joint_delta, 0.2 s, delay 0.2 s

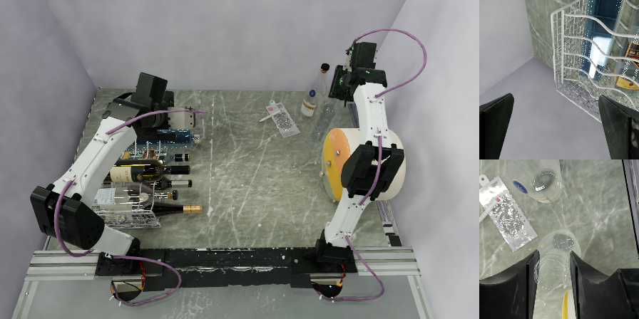R joints -8 113 117 -50 -1 5, 500 -363 237, 69 -8 -72, -19 -98 -8, 29. L joints -22 84 85 -52 -14 74, 376 242 262, 66 2 -75, -75 -1 -66, 86. Camera -189 1 931, 52 -4 -85, -1 -100 4

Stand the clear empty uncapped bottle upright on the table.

R500502475468537502471 L500500498500499500501
